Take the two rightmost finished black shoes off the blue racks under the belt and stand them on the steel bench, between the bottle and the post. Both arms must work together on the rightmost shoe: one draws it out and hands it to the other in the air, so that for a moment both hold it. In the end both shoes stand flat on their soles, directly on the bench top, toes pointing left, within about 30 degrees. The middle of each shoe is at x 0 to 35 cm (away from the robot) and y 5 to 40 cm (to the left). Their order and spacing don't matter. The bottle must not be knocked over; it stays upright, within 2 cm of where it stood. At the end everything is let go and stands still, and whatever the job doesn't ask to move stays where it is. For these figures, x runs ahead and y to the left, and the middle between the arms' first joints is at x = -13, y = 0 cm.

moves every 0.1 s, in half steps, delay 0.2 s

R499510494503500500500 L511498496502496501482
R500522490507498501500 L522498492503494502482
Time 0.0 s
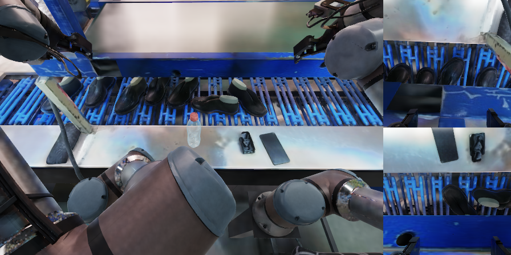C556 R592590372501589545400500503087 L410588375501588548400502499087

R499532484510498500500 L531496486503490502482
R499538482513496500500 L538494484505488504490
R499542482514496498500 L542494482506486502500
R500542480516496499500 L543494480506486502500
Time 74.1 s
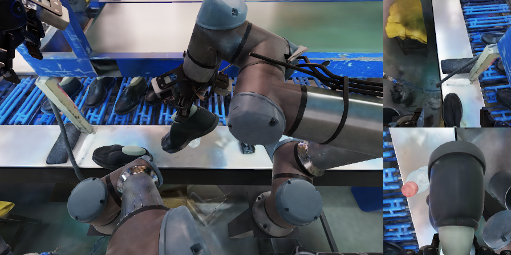C556 R489610335470595504485500401038 L408565332464593506515500599074

R454504520500512500490
R454504520500512500490
R454504520502512501490
R454506520502512501490
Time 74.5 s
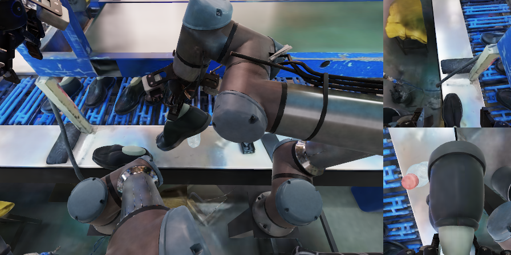C556 R483611337470595506480500402038 L408565332464593506515500599074

R456508521502512501490
R456508521500512500490
R456510521499512502490
R454510523499512502490
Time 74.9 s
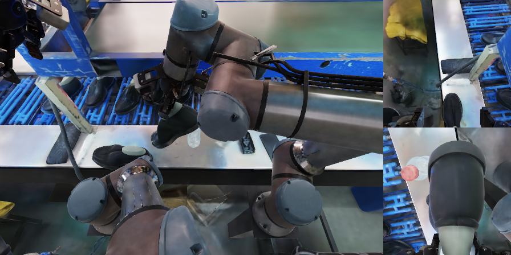C556 R478611339470595508476500403038 L408565332464593506515500599074

R456510524499512502490
R456510524500512500490
R459508524500512500490
R459510524500510500490
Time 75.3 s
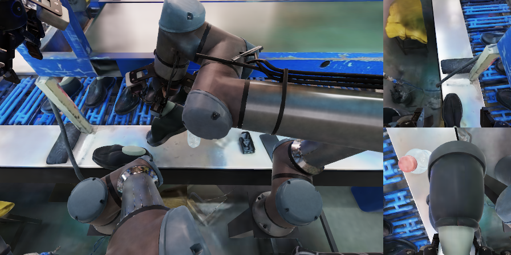C556 R473613342471595509472500404038 L408565332464593506515500599074

R459510524500510500490
R459512524502510501490
R457514522502510501490
R457514522502510501490
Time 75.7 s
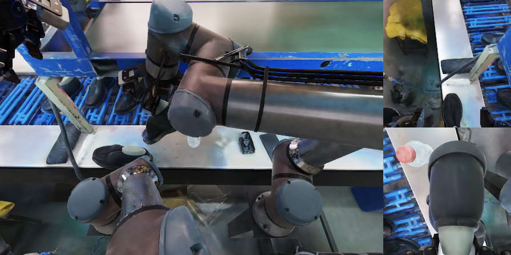C556 R468614344471595510468500405038 L408565332464593506515500599074

R457514522500510500490
R457514522500510500490
R458514521500510500490
R458516521499508502490
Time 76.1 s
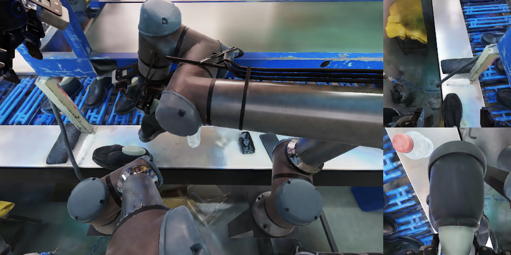C556 R463616347472595511464500407038 L408565332464593506515500599074

R458516521499506502490
R457518520
R458518518500504500490
R458520518500504500490
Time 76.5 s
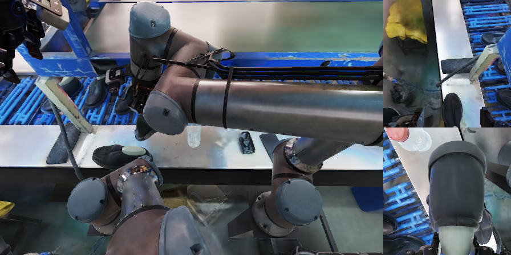C556 R458618349472595512461500408038 L408565332464593506515500599074

R458520518500506500490
R458520518
R458518518
R459520516
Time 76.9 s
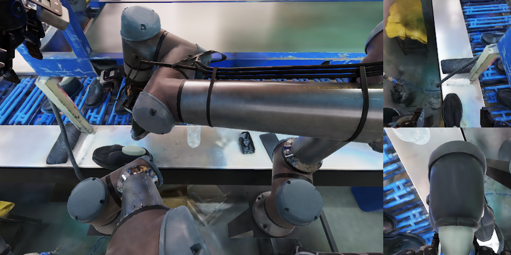C556 R453620351472595512460500408038 L408565332464593506515500599074

R459520516
R459522516
R459522516
R459524516
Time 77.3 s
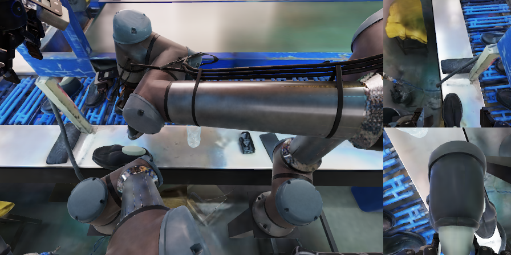C556 R448622353472595513459500409038 L408565332464593506515500599074

R459524516
R459524516502498501490
R459522516
R459522516
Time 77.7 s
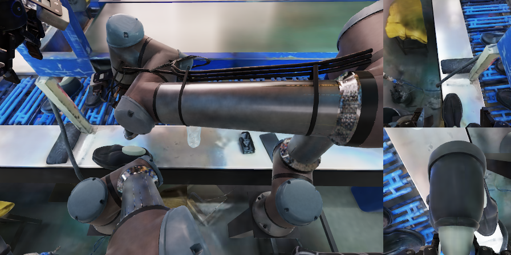C556 R443625355472595513459500409038 L408565332464593506515500599074

R459522516500496500490
R459524516500494500490
R459524516499494502490
R459524516499492502490
